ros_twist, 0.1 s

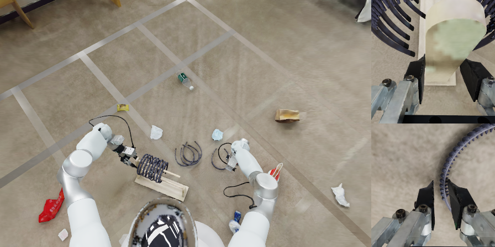R 526 -339 12, 1 0 -100, 49 87 0, 16. L 456 232 164, -33 -56 -76, -93 34 16, 38. Camera 57 -30 1510, 45 0 -89, 3 -100 2

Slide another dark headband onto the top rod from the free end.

right_twist: {linear: {x: -0.002, y: -0.007, z: 0.000}, angular: {x: -0.02, y: 0.01, z: 0.04}}
right_gripper: {position: 0.000}
left_twist: {linear: {x: 0.000, y: 0.000, z: 0.000}, angular: {x: 0.00, y: 0.00, z: 0.00}}
left_gripper: {position: 0.000}
